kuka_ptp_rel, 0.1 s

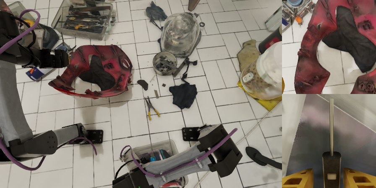R joints 114 111 80 -59 0 69, -147 13 45, -1 0 -100, 71 -71 -1, 26. L joints 13 76 97 -83 7 11, 272 350 303, 48 -1 -88, 0 -100 1, 93. Camera -44 19 769, 34 -2 -94, -3 -100 1

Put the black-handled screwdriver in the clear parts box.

R: PTP_REL {A1 -0.42, A2 -1.08, A3 2.68, A4 -4.02, A5 0.10, A6 -0.02}
R: GRIP(26.8)
